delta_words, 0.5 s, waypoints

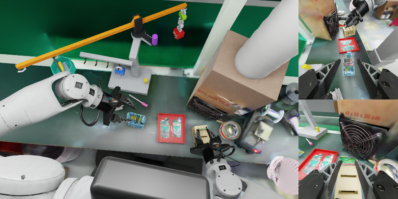R 223 825 106, -8 58 81, 99 0 10, 38. L -68 764 162, 69 70 -18, -24 -1 -97, 52. Camera 907, 0 96 28, 100 0 0

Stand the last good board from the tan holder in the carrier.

R left 22 up 79 away 4 tipaway 4 cw 2 tipleft 11 close 38 L left 1 up 7 near 21 tipnear 15 ccw 33 tipright 11 open 1
